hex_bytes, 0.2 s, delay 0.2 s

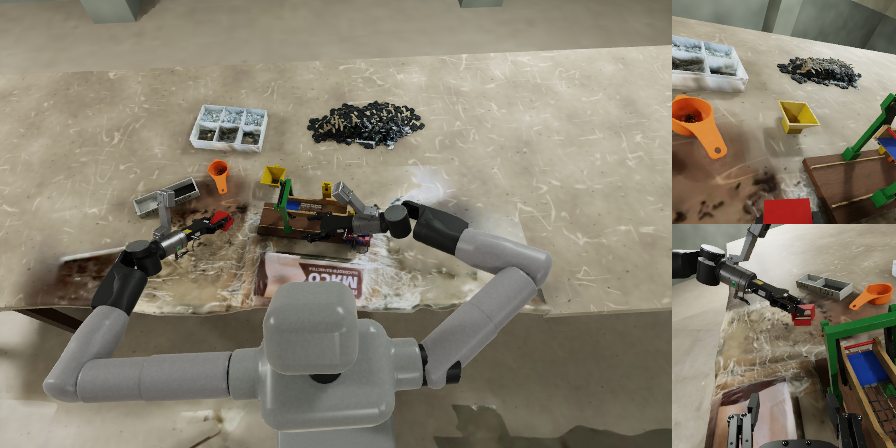R -88 975 522, -93 34 11, 20 25 95, 63. L -382 1060 598, 52 48 71, 85 -32 -41, 46. Camera 1145, -1 88 48, 100 1 0

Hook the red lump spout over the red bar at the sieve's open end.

80080080080080080018DA9186986D79482C6EEFD0
